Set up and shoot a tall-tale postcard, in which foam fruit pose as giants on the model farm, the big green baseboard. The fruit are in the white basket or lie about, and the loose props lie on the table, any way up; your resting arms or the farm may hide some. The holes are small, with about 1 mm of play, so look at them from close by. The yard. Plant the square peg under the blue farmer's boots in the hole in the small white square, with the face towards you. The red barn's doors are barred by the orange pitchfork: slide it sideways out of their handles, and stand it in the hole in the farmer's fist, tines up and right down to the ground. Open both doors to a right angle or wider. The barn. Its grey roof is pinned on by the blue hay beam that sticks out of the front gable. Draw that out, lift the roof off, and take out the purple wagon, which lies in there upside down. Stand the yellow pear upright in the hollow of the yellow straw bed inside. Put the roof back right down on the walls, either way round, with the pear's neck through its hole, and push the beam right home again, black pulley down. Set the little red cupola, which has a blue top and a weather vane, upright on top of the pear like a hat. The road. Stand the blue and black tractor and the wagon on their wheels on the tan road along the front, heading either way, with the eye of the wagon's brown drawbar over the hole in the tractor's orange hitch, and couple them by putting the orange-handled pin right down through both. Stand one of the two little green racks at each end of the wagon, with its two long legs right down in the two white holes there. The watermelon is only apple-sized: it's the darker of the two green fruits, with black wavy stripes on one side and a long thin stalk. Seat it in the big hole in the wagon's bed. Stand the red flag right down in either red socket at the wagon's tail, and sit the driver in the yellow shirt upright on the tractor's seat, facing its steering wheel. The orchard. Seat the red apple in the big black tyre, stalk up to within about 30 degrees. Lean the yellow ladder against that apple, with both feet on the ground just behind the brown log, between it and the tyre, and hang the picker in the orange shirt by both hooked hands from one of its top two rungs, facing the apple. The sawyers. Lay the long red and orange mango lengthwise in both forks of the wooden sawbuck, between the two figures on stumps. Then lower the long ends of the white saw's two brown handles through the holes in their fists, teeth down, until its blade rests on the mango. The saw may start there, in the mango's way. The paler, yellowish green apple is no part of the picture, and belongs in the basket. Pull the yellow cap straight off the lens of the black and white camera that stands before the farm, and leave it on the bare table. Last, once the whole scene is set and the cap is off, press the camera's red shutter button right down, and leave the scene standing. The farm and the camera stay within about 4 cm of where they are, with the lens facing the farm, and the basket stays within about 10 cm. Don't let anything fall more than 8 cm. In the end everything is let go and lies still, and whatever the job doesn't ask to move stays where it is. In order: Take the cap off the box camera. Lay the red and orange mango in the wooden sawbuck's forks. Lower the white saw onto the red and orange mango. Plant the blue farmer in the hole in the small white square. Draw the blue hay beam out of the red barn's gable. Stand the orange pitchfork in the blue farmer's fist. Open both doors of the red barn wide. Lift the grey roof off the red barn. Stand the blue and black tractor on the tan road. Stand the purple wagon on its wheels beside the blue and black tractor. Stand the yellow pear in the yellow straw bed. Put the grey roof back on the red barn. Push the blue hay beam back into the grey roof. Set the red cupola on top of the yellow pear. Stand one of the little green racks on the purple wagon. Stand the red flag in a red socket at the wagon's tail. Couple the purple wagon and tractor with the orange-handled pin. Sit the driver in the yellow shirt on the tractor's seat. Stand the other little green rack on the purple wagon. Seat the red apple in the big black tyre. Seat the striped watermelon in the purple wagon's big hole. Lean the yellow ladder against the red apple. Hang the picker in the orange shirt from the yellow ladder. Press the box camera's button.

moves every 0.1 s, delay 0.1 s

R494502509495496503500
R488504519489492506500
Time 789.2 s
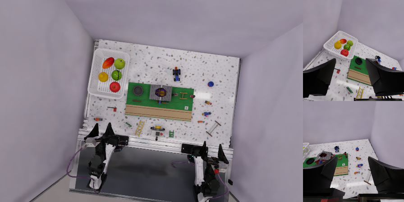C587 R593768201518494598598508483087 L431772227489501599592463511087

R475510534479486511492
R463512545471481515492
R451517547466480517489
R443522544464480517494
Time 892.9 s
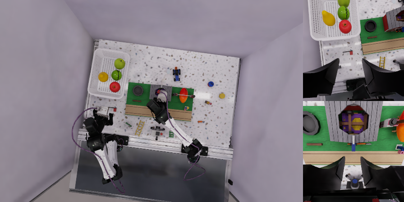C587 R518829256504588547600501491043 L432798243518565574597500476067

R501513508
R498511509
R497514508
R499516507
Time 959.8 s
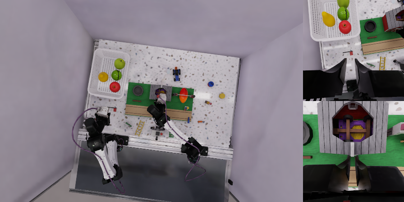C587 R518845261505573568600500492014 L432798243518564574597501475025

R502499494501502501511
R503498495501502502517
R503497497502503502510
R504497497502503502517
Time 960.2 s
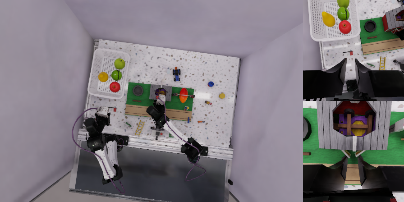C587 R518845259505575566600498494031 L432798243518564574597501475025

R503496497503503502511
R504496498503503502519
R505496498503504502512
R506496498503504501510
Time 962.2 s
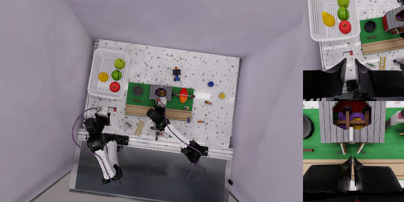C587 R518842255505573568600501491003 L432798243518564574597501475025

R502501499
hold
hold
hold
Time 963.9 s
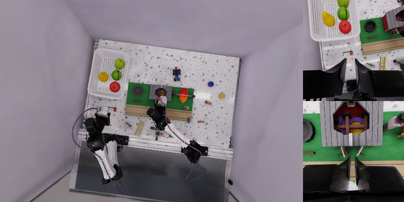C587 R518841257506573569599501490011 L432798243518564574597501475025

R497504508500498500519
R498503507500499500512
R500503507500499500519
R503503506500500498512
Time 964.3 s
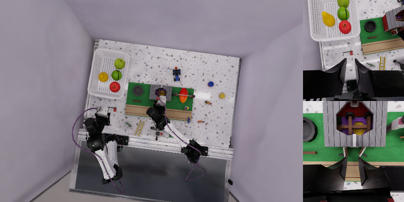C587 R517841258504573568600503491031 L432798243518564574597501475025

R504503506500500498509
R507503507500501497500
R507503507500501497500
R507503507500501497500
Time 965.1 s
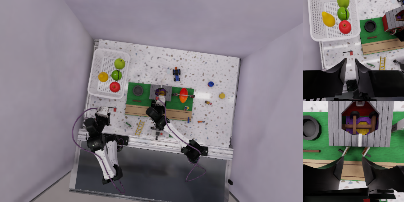C587 R514841258500574568600505494051 L432798243518564574597501475025

R512504506501503496500
R512504506501503496500
R512504506501503496509
R512504506501503496509
R512504506501503495507
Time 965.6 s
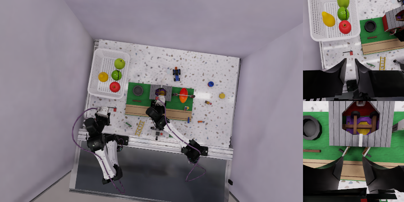C587 R514841258499574568600506494055 L432798243518564574597501475025

R515504506502503494500
R515504506502504494500
R515504506502504494500
R515504506502504494506
R515504506502504494506
R515504506502504494505
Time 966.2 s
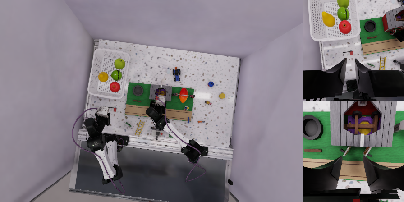C587 R513841258499574567600507495061 L432798243518564574597501475025

R516504506502504494500
R516505506502504494500
R516505506502504494500
R516499500502504494486
R515493495502504494486
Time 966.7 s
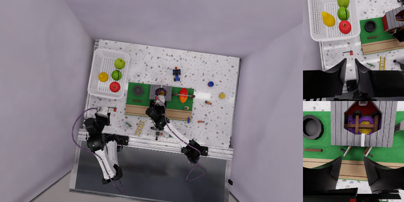C587 R513841258499574567600507495061 L432798243518564574597501475025

R514487489502504494489
R509480482502503496500
R507477480502503497500
R501473479503502500500
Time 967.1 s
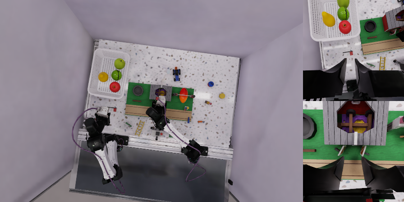C587 R518841256506574567600499492048 L432798243518564574597501475025

R495474481502501504500
R490477481502500505500
R488481485501500506500
R488484488501500506500
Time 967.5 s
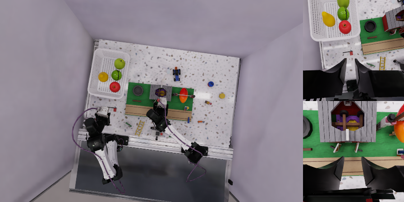C587 R521837254510573567599495490048 L432798243518564574597501475025

R487484490502499507500
R487485490502499507500
R487486490502499507500
R489487491502499506500
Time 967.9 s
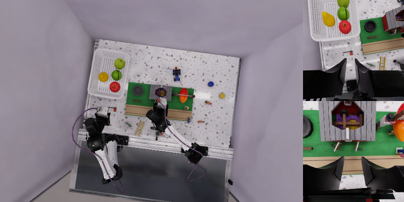C587 R520836253509573568599496490048 L432798243518564574597501475025

R493493494501500504500
R497499497
R500503499
R500504499
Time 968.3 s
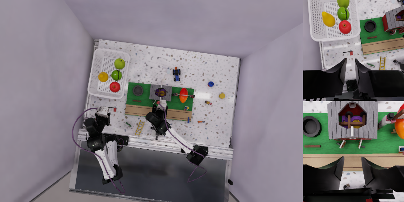C587 R518832251506572569600502490048 L432798243518564574597501475025

R500503500
R499503500
R499503500
R499503500
R500503500
R500503500
R499503500
R499508503499499499460
R499513507499499499460
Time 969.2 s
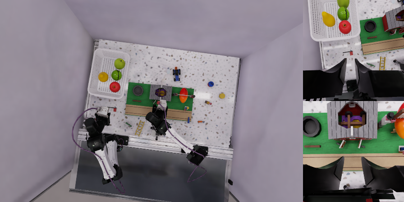C587 R518833251506572569599502490043 L432798243518564574597501475025

R498519510499499500470
R497522513
R497523513499498500500
R500524514
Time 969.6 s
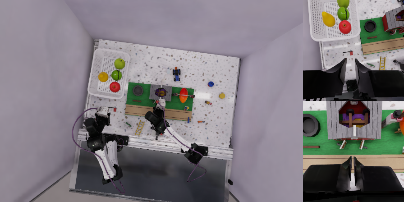C587 R516836253506573569600501491004 L432798243518564574597501475025

R502520515
R503515516
R503509515
R502505514
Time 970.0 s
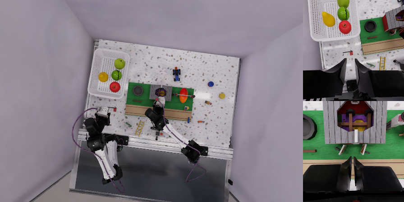C587 R517841256506573568600500490004 L432798243518564574597501475025

R500503511
R498501508
R498500507501498502507
R499499507501499502507
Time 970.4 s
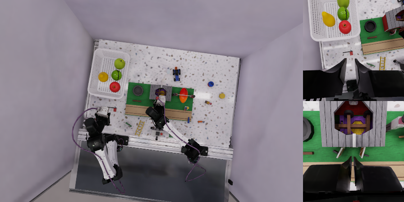C587 R517842258507574567600499491004 L432798243518564574597501475025

R500499506501499502516
R501500506501499501511
R502500505500499501519
R502500505500499501512
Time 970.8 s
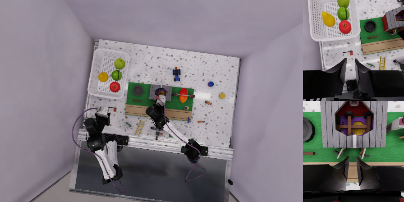C587 R517842258506573568600500491021 L432798243518564574597501475025

R503500504500499501519
R502500504501499501511
R502500504501499501508
R502500504
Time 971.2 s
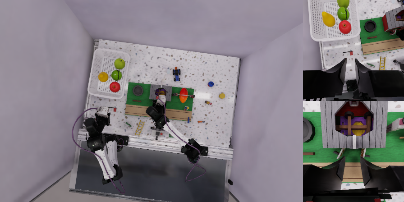C587 R517842258506574567600500491041 L432798243518564574597501475025

R503500503
R503501502
R502501500500499500511
R502501499499499499511
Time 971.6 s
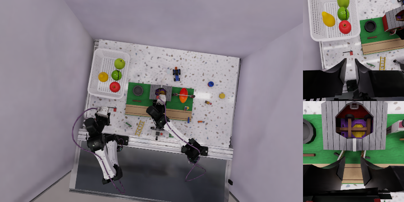C587 R517842259505573568600501491043 L432798243518564574597501475025

R502499499500500500508
R502499499
R501499499
R501498500
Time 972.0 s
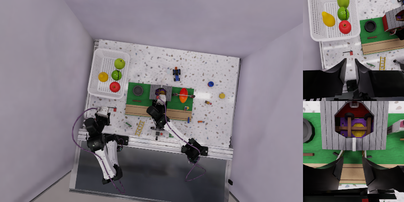C587 R518843259505573568600501492052 L432798243518564574597501475025

R500497500500500500508
R500497500500500500508
R500497500500500500506
R500497500
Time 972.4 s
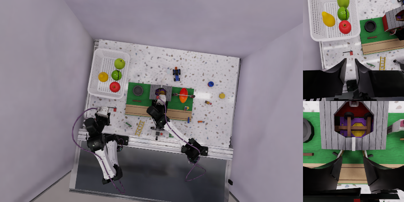C587 R518843259505574568600500492059 L432798243518564574597501475025

R500497500
R500497500
R500498500500500500505
R500499500500500500505
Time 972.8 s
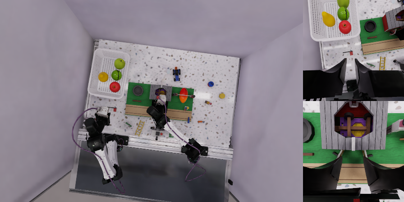C587 R518843259505573568600501492060 L432798243518564574597501475025

hold
hold
hold
hold
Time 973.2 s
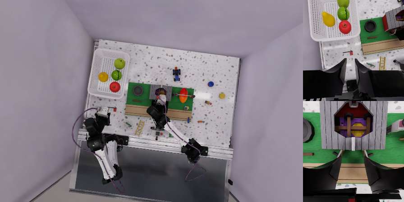C587 R518843259505573568600500492063 L432798243518564574597501475025

R499493495500500500485
R498488490500500500485
R497482484501500500488
R496477482
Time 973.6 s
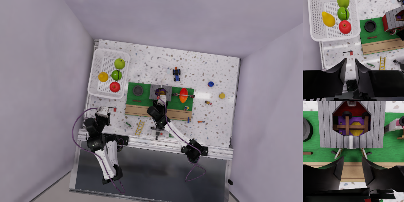C587 R519842258506574567600499492049 L432798243518564574597501475025

R494479481
R494483483
R497488489501503500500
R498491493501503500500
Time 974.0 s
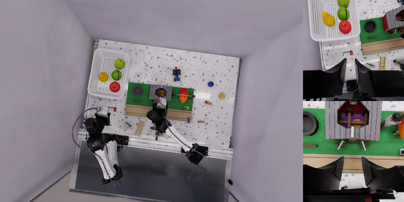C587 R518836252504574567600500494049 L432798243518564574597501475025

R498494496502503500500
R497495498502502501500
R496496500503502501500
R496496501503502501500
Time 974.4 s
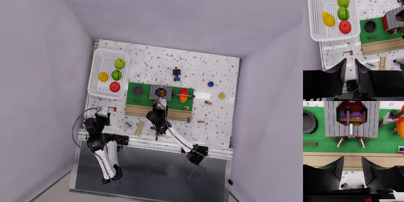C587 R519835251505575566600499493049 L432798243518564574597501475025

R496497501503502501500
R496497501503502501500
R496497501502502501500
R497497501
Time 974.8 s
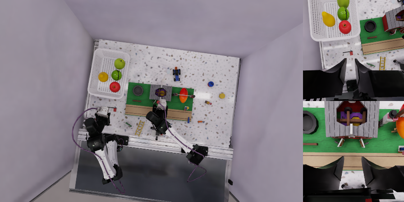C587 R518834250505574567600500492049 L432798243518564574597501475025

R498498502
hold
R501503500
R501503499
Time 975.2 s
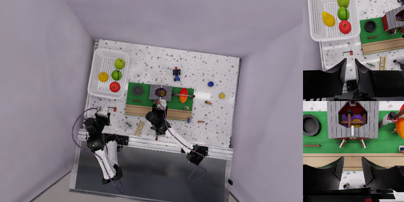C587 R517833251505573568600501491049 L432798243518564574597501475025

R500503499
R500503499
R500503499
R500503499
R500503499
R500503500
R511498503498500499500 L508495510494499497500
R521493507497500499500 L516490520489499494500
R542486512494500500500 L533485536482498492507
R559479515492499501500 L544485545476496492507
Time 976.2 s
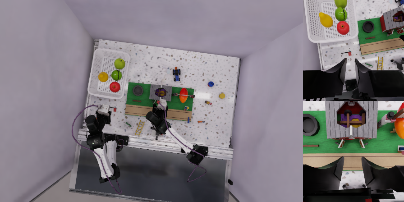C587 R520833252507574567600500490049 L435796247522567571596497473026

R573472512491498502500 L555493545474493494509
R577473503490495502500 L559499540475490498500
R575480492489492501500 L561507530478487501500
R572485485488490502500 L563507522482487504500
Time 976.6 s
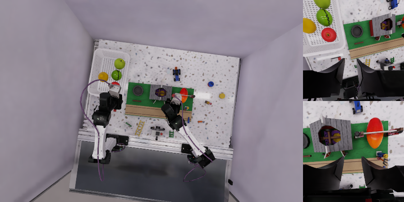C587 R542822259509576564599503483049 L454795265528582550595485473035

R569487477490488502500 L565510516486487506500
R567485472492487503500 L566515513487488507500
R563484465494486504500 L566522506489488509500
R560483462497485504500 L565524501491489510500
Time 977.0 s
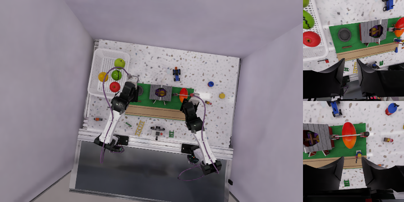C587 R567814256507580560599504484049 L478799272523589539597485479035

R554484455499485504500 L563526494493489510500
R549486450502484503500 L562527489495490511500
R539487448505483501500 L552525487498490510500
R532488448507482500500 L543523485499491510500
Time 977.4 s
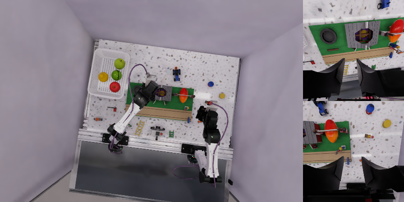C587 R590805244505578563599506485049 L502808272514594532598491483035

R518491454508482499500 L529517486500492509500
R510494461508483498500 L520511489501493507500
R499499471507483499500 L511507492502494506500
R495501478506484499500 L506506493502495506500
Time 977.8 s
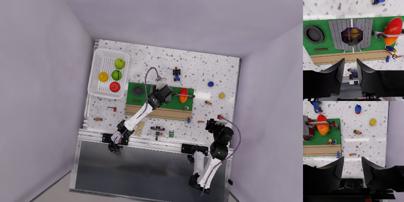C587 R601799229505571570599502490049 L515815268509595531599496486035

R492503486505486500500 L503504494502496506500
R492504491504488500500 L502503495502497505500
R490505497503489501500 L499502496501497505500
R491506501502491502500 L496500497501498505500
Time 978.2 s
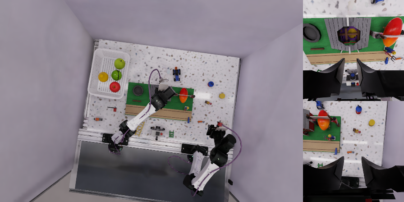C587 R602798224503568573600499496049 L518817267506595532599497489035

R492506503502492503500 L495499498501498505500
R493507503502494503500 L495500498501498505500
R493506503501494503500 L495500497501499504500
R493506503501495503500 L495500497501499504500
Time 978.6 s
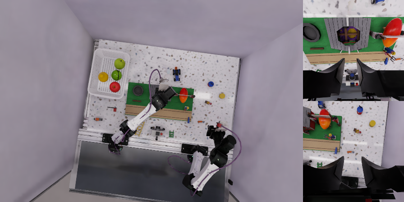C587 R602798223502568573600499499049 L519817267506595532599498490035

R495503504502495503500 L495499497501499504500
R496502503502497502500 L496499498501499503500
R498500503502498501500 L497499499
R499499503
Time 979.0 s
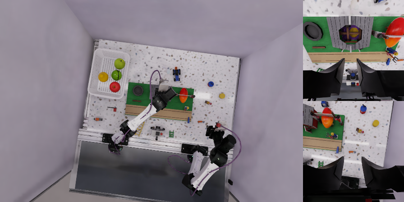C587 R600800223497568573600502502049 L518817266502594533600501490035

R501497503
R501498502
R501498501
R501499501
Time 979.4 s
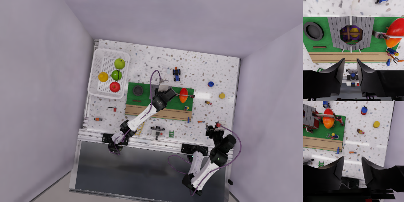C587 R600800224496567574600502503049 L517817266502594533600502491035

hold
hold
hold
hold
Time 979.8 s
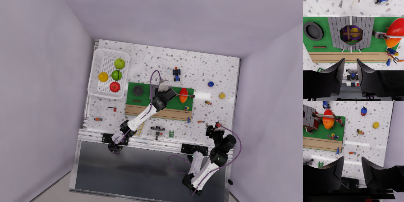C587 R600799224497566575600501503049 L517817266502594533600502491035

L500511500499501500500
L499519501
L499522501499501501500
L502515504
L505505508503501496500
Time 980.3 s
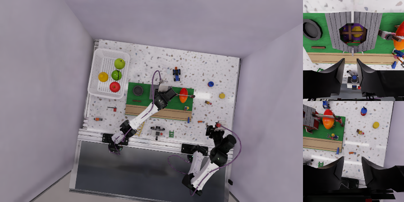C587 R600799224497566575600501503049 L516824265497595530599506491035

L505504509503501495500
L503505507503501496500
L503502507503501496500
L503499507503501496500
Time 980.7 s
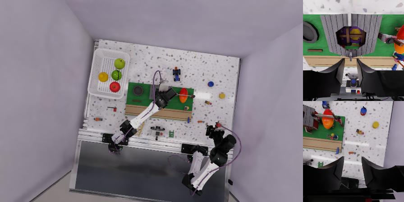C587 R600799224497567575600501503049 L517829266498595531599505491035

L502497508503501496500
L501499507502501496500
L500499505502501497500
L499497504502501498500
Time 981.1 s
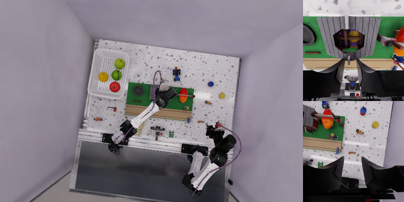C587 R600799224497567574600501503049 L519831267500595532600503491035

L498494504502501498500
L498493504502501498500
L498493504501501498500
L498494504501501498500
L498494504
L499494502
